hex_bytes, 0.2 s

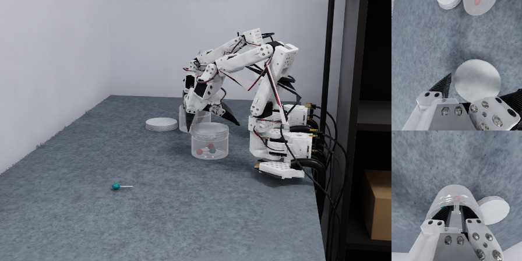R -14 369 1327, -7 100 4, -99 -7 -9, 16. L 2 328 1126, -33 90 28, 94 27 22, 102. Camera 389, 0 28 96, 100 0 0

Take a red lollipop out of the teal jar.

7EE80C8437917BB800DCC7F580D82B8008008001A9
